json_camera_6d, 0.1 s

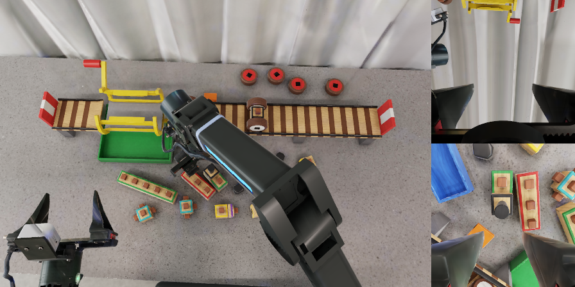R -29 38 781, 1 33 94, -76 61 -21, 47. L -251 97 552, -5 -91 41, -100 6 2, 84. Camera 845, -1 -33 -94
{"right": {"position": [-0.029, 0.038, 0.781], "rotation": [0.648, 0.717, -0.258, -0.762, 0.614, -0.206], "gripper": 0.047}, "left": {"position": [-0.251, 0.097, 0.552], "rotation": [0.043, 0.405, 0.913, -0.998, 0.064, 0.019], "gripper": 0.084}}

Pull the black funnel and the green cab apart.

{"right": {"position": [-0.029, 0.041, 0.782], "rotation": [0.651, 0.712, -0.264, -0.759, 0.617, -0.208], "gripper": 0.046}, "left": {"position": [-0.251, 0.097, 0.552], "rotation": [0.043, 0.405, 0.913, -0.998, 0.064, 0.019], "gripper": 0.084}}
